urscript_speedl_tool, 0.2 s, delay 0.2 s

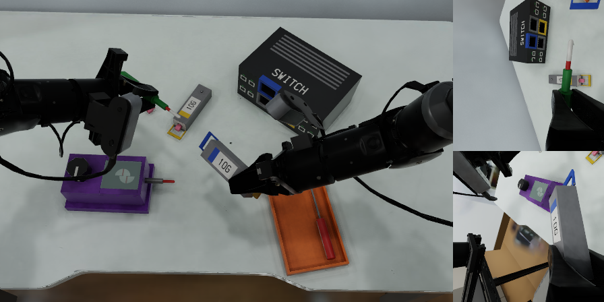R 29 541 241, -83 56 -1, 53 78 33, 24. L -116 533 383, 66 58 47, -33 79 -52, 15. Camera 707, 1 88 48, 100 -1 0

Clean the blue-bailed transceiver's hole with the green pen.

speedl(in_tool([0.000, 0.000, 0.000, 0.00, 0.00, 0.00]), a=5) # right
rq_move(255) # right
speedl(in_tool([0.037, 0.008, 0.017, 0.02, 0.03, 0.10]), a=5) # left
rq_move(255) # left
